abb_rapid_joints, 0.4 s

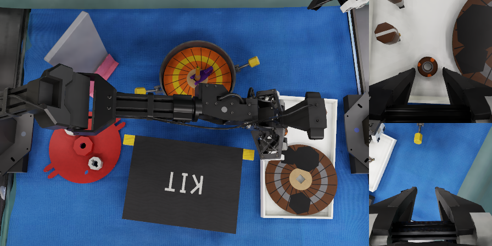R joints -51 -9 15 15 79 -79, 217 -224 244, -11 27 -96, 91 41 0, 25. L joints 1 57 -46 1 45 0, 6 -213 29, 0 -47 -88, -100 -1 0, 37. Camera -141 -7 792, 21 2 -98, 1 -100 -2
T_ROB_R: MoveAbsJ [-50.6,-8.9,15.1,15.1,78.8,-79.2], vmax, fine, tool0;
T_ROB_R: g_MoveTo 25.1;
T_ROB_L: MoveAbsJ [0.9,56.6,-45.6,0.8,44.8,0.0], vmax, fine, tool0;
T_ROB_L: g_MoveTo 37.1;

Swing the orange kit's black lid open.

T_ROB_R: g_MoveTo 26.3;
T_ROB_L: MoveAbsJ [1.0,45.5,-38.2,-1.1,45.8,-3.4], vmax, fine, tool0;
T_ROB_L: g_MoveTo 38.1;
